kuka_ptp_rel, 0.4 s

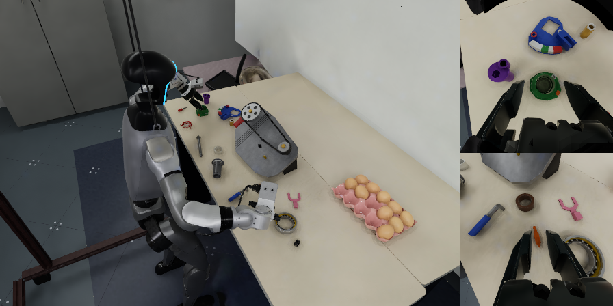R joints -15 -67 5 19 37 8 60, 287 -252 43, 49 63 -60, 79 -61 -1, 21. L joints -24 69 3 38 -25 25 -57, 277 390 44, 61 -23 -76, -34 -94 2, 66. Camera -68 -805 863, 28 68 -67, 93 -38 0

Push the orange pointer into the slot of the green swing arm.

R: PTP_REL {A1 -1.66, A2 4.85, A3 2.58, A4 6.70, A5 -3.82, A6 -5.89, A7 0.29}
L: PTP_REL {A1 -1.05, A2 -2.93, A3 -1.16, A4 4.19, A5 1.75, A6 -4.21, A7 0.58}
